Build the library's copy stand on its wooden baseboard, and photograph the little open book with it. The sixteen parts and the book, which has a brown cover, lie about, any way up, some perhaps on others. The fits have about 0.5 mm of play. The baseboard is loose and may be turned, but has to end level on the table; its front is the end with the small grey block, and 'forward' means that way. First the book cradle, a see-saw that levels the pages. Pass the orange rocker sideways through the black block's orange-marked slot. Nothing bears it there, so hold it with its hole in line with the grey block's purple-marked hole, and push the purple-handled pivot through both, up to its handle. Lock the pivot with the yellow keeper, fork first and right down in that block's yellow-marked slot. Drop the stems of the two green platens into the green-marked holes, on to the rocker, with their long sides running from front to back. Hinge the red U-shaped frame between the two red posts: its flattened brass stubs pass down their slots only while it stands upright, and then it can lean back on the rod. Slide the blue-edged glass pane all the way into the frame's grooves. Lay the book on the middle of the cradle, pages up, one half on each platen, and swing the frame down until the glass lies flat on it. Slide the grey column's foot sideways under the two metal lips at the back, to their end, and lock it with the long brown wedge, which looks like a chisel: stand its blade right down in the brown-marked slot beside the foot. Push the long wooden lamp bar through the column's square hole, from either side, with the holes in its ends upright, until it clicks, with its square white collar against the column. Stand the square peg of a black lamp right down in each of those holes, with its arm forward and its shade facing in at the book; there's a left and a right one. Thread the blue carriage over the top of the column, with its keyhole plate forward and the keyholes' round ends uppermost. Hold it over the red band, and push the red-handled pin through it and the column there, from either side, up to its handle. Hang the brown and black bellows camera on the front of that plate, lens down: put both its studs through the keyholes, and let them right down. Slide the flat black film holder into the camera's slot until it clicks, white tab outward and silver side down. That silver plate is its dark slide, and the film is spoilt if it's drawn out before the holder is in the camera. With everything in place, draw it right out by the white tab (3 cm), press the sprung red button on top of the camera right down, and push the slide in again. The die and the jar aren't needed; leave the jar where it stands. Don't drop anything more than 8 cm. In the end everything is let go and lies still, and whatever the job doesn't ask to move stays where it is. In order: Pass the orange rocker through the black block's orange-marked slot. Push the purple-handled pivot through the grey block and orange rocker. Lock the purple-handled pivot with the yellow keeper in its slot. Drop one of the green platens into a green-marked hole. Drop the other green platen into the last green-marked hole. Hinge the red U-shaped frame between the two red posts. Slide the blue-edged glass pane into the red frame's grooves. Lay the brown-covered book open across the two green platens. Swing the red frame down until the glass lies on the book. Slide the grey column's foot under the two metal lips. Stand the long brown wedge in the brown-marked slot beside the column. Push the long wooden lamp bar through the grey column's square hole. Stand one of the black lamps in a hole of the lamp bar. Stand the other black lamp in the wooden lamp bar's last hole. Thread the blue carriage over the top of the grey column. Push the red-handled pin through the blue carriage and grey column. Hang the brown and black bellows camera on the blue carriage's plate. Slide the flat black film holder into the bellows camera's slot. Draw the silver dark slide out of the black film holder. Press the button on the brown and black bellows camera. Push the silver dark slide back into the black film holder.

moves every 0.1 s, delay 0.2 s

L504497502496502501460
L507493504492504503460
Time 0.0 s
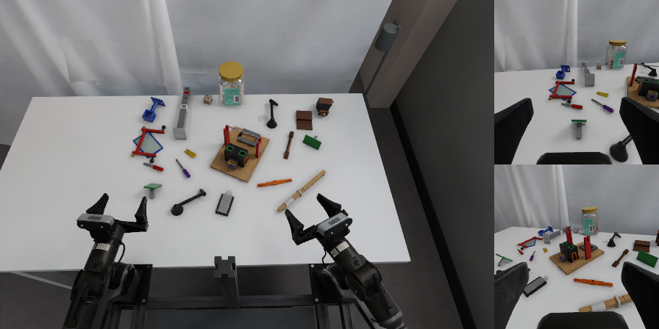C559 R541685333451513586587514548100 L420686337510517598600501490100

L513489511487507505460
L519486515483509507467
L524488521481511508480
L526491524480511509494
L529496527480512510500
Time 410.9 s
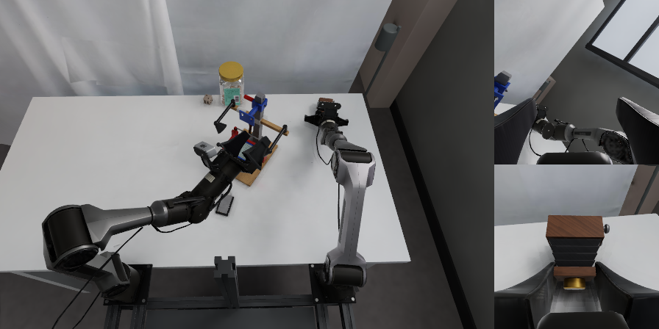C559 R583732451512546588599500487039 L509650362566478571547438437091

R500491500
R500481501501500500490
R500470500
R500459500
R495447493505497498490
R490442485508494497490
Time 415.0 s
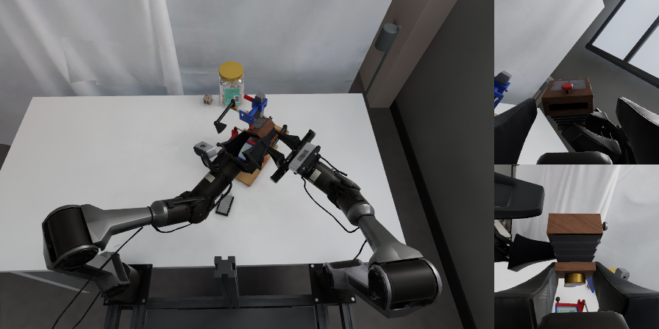C559 R515656365424493564564478574036 L509650362566478571547438437091

R494500490
R497499492
R497499493
R496499492
R495500491
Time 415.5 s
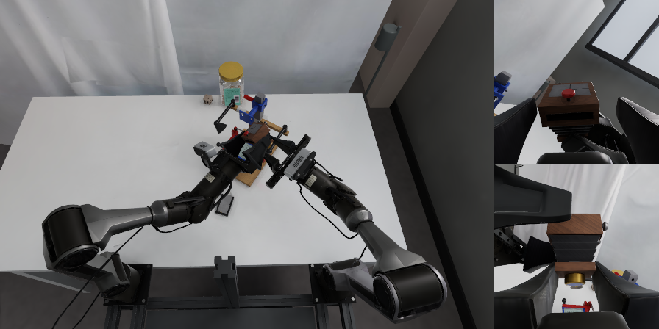C559 R513656362423492564564478574036 L509650362566478571547438437091

R496500491
R498499494
R499498496
R500498497
R500498497
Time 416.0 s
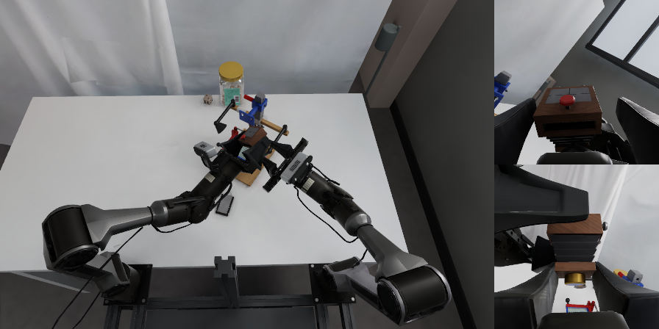C559 R511657360423493564564478574036 L509650362566478571547438437091

R500498497
R500498497
R500498497
R500498498
hold
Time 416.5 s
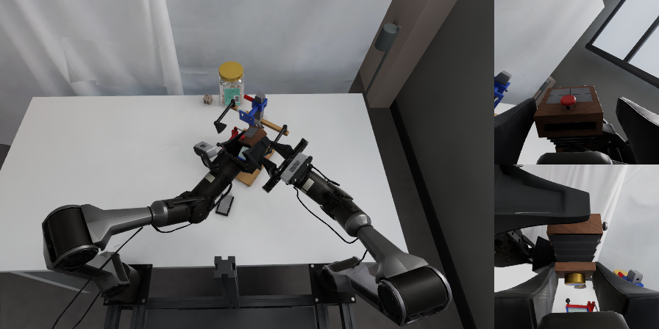C559 R511656359423492564564478574036 L509650362566478571547438437091

hold
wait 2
L497500502499500498500
L495500504498499496500
L494500505498499495500
L495500504498499497500
